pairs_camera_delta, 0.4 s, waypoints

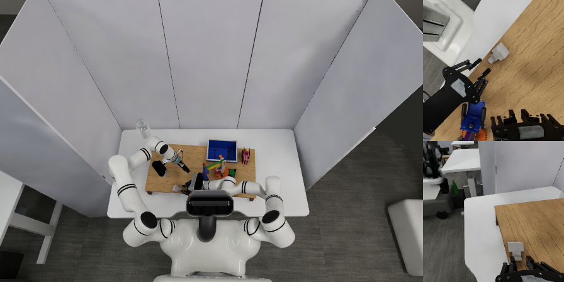R -155 270 1415, -73 19 66, 20 -86 47, 25. L -149 147 1409, 26 39 88, -63 -62 46, 18. Camera 1510, 2 -48 -87

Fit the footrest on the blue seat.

R: position x=+7 y=+2 z=+7 rotation rx=-0.3 ry=+0.4 rz=+0.1 grip=+1 | L: position x=+0 y=+0 z=+0
